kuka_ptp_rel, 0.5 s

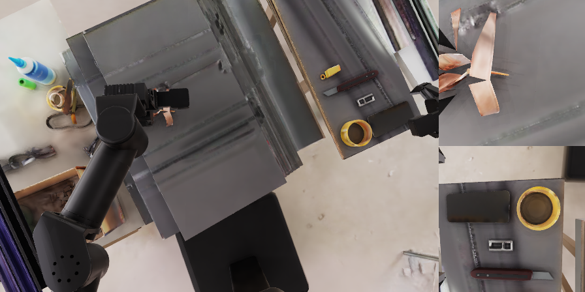R joints 130 -85 -105 -79 0 -20 57, 323 -627 254, 11 1 -99, 99 6 11, 107. L joints 99 166 83 -56 3 27 -74, 580 94 243, 0 0 -100, -97 26 0, 40. Camera 399 -27 1133, 2 -4 -100, -34 -94 3

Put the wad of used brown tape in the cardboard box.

L: PTP_REL {A1 -5.51, A2 -9.34, A3 -0.04, A4 -13.91, A5 -0.19, A6 -0.68, A7 -3.99}
L: GRIP(3.4)
